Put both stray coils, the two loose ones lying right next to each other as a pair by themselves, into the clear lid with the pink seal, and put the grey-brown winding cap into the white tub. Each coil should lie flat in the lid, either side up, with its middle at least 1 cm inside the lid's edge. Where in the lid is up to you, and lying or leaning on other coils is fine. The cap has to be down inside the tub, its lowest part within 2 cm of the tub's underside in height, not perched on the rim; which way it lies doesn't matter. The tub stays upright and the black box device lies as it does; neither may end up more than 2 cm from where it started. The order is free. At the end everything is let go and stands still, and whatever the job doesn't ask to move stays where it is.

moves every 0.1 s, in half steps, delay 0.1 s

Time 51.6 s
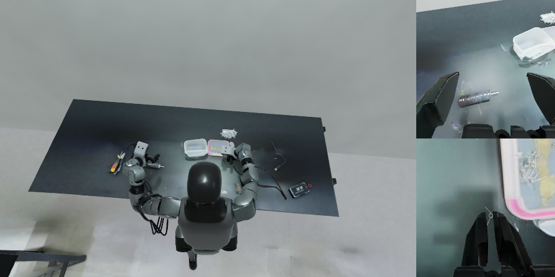C561 R530799377460592506520503598007e551743330 L436757365530561573594495465082e430750304

R502504494
R502502496
R502504496
R502504496
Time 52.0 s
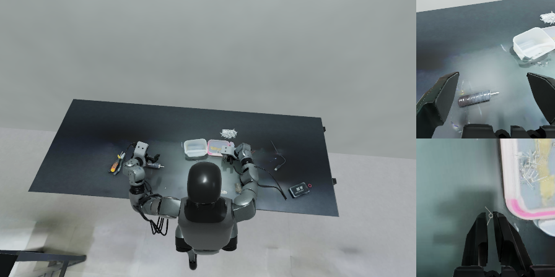C561 R530799377460592506520503598007e551743330 L436757365530561573594495465082e430750304

R502504496
R502502496
R502502496
R502498498
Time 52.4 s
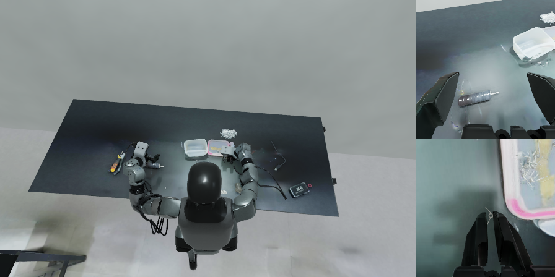C561 R530799377460592506520503598007e551743330 L436757365530561573594495465082e430750304

R500494500
R500494500
R500494502
R500494502
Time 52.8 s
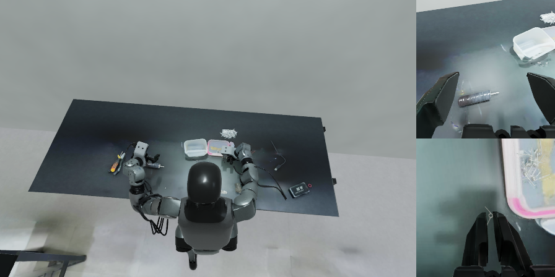C561 R530799376460592504521504598007e551743330 L436757365530561573594495465082e430750304

R500496502
R500494504
R500496504
R500496504
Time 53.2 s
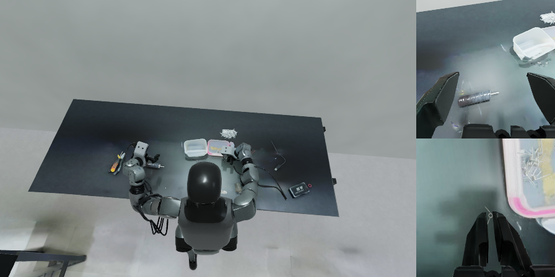C561 R530799376461592504521505598006e551743330 L436757365530561573594495465082e430750304

R498496504
R498496504
R498496504
R498496502
R498496502
R498496502502500500506
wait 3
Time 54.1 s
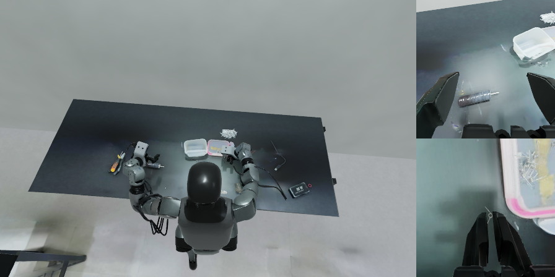C561 R530798377461592505521504598006e552743330 L436757365530561573594495465082e430750304

hold
hold
hold
R497490508504514504500
R495478516507530509500
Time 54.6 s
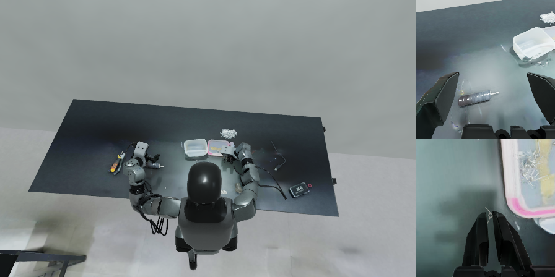C561 R530799377461592505522504598006e552743329 L436757365530561573594495465082e430750304

R490468527511542515500
R485462533513544517500
R483466536513544517500
R485470537513544517500
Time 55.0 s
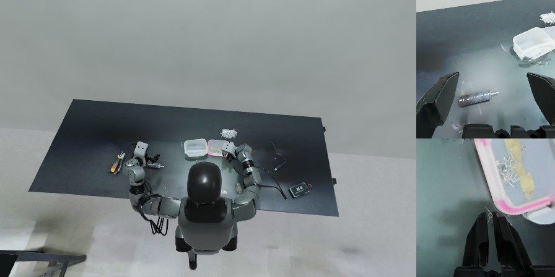C561 R529795381457588519543501590006e555746326 L436757365530561573594495465082e430750304

R485478539513544517500
R483482540513544517500
R483488540513544515500
R485494539513544515500
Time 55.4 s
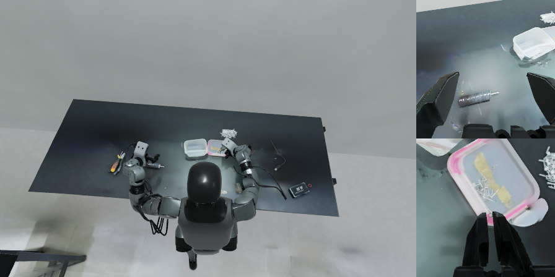C561 R527791388458582538565499576006e553749325 L436757365530561573594495465082e430750304

R487500539513544515500
R487504539513544517500
R491510535511542515500
R492512529509538513500
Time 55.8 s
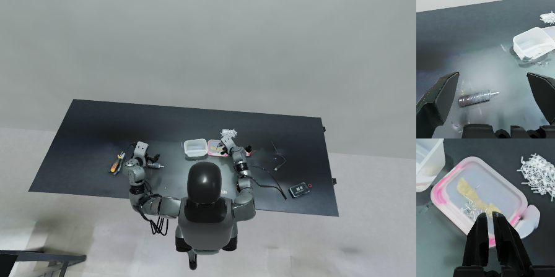C561 R525791394463575554583500556006e548752324 L436757365530561573594495465082e430750304

R494510525509530509500
R493510519507518507500
R493510515504510504500
R489508515504506504500
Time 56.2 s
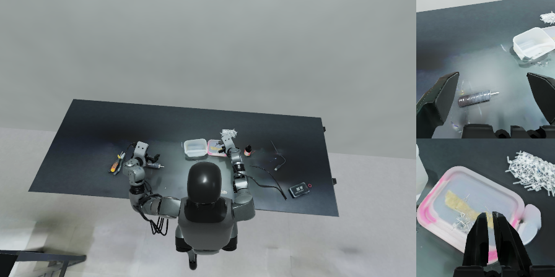C561 R526794398470572563591502541006e543753324 L436757365530561573594495465082e430750304

R483506515
R485506513502502504500
R487504511
R487502507
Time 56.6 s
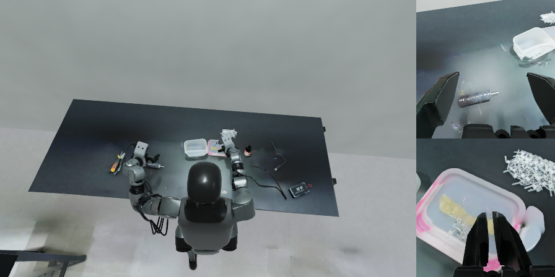C561 R526796400471571564592503538006e542751326 L436757365530561573594495465082e430750304

R488498505
R488494503
R488494503
R488494503502498500514
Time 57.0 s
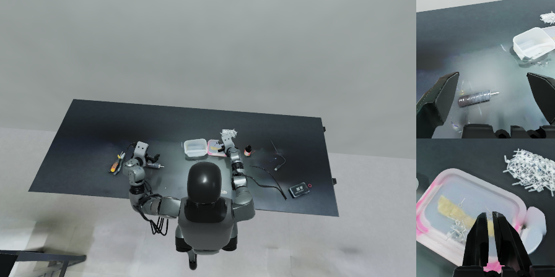C561 R526796400471571564593504538006e542751326 L436757365530561573594495465082e430750304

R488496501502498500514
R490494503502498500509
R492496503
hold
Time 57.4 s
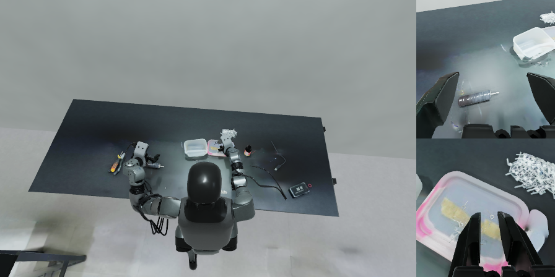C561 R525796401470570565592504538019e541751326 L436757365530561573594495465082e430750304

hold
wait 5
R505474488
R508450477
R518430444500500498508
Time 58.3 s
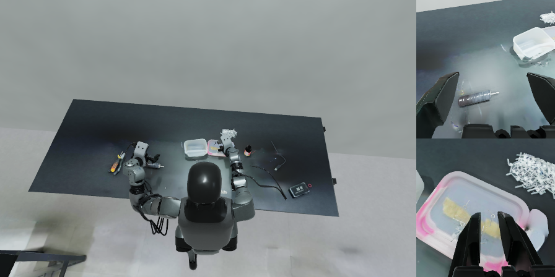C561 R524794400471570565592503538019e542752325 L436757365530561573594495465082e430750304

R527430417498500496508
R529450407500498496514
R527468413500498498510
R525486418500498498506
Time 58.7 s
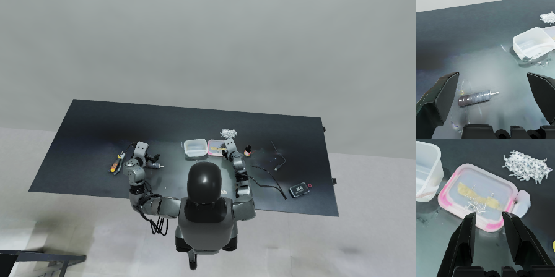C561 R528785387471571564592503539033e548759315 L436757365530561573594495465082e430750304

R521492442
R521494442500500498510
R524500432498502498509
R531502417496502496505
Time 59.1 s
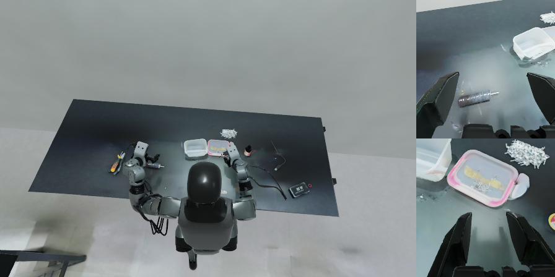C561 R532783375470571564592502540042e552762306 L436757365530561573594495465082e430750304

R523498440
R525496442500502498510
R528500431498502498510
R535502419498502496506
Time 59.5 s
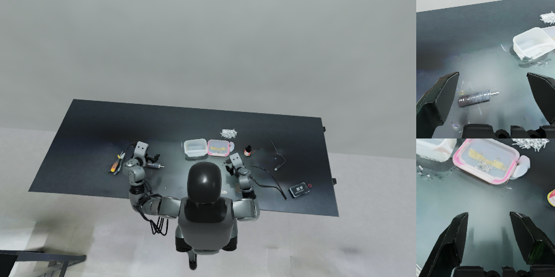C561 R535783364471572563591502540051e555763296 L436757365530561573594495465082e430750304

R525498442
R525500444
R525502442500500498500
R529506437
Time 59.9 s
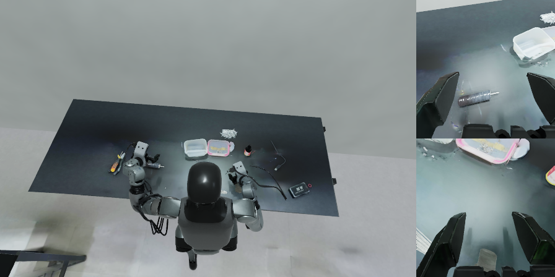C561 R538783353471573562592502540054e557762285 L436757365530561573594495465082e430750304

R522502450
R517502464
R516506471498502496500
R516512473
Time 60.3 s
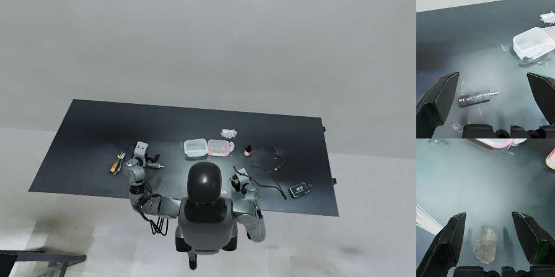C561 R541784345471573562591501541054e557760275 L436757365530561573594495465082e430750304

R516516471
R516514475
R516514477
R516514477
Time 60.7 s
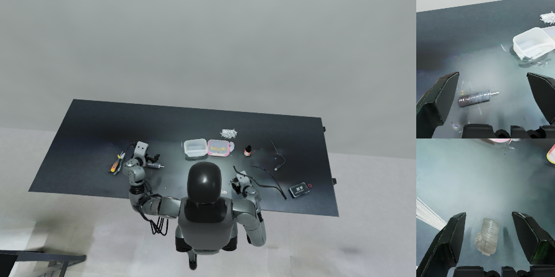C561 R542785342471573562591501541054e557759270 L436757365530561573594495465082e430750304

R514516475
R514516475
R512514479
R513510485
